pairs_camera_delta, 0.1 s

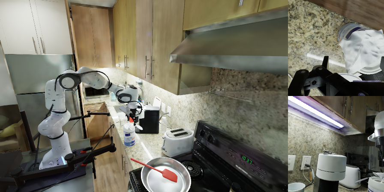R -113 246 1223, -9 92 38, -68 -34 65, 87. Camera 863, 0 -95 -30

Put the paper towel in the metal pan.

position x=+0 y=-3 z=+11 rotation rx=+0.0 ry=-0.4 rz=-0.1 grip=-1
